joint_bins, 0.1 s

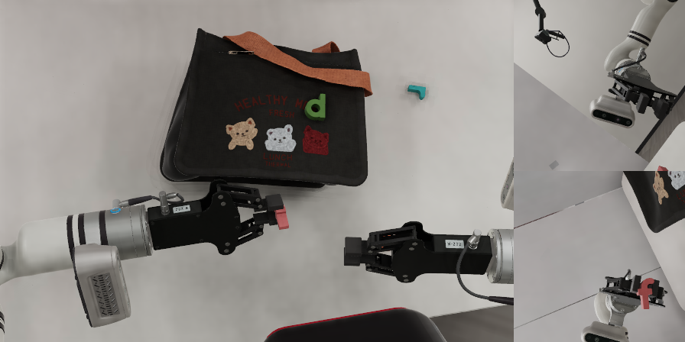R joints -17 107 -91 -90 -66 -88 188, 201 -64 264, 21 97 -8, -34 0 -94, 16. L joints -16 -111 90 55 68 92 -16, 267 14 233, 0 -100 -6, -59 5 -81, 15. Camera 100 59 1038, 26 -4 -97, -17 -99 0

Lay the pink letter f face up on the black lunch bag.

128 128 128 128 128 128 128 64 126 127 127 122 127 130 134 0
